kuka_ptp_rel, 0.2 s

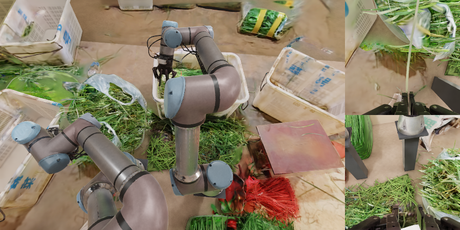R joints 103 -64 79 -75 -79 22, 471 86 566, -51 8 -86, 20 98 -3, 32. L joints 143 -124 142 -108 -91 -143, 34 478 528, 0 0 -100, 29 -96 0, 5. Camera -140 -5 1378, 46 2 -89, 9 -100 2

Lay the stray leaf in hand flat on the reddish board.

R: PTP_REL {A1 -2.56, A2 -6.86, A3 7.91, A4 -2.94, A5 5.81, A6 8.24}
R: GRIP(31.8)
L: PTP_REL {A1 -15.14, A2 -2.66, A3 0.87, A4 1.57, A5 0.13, A6 -3.83}
L: GRIP(0.0)
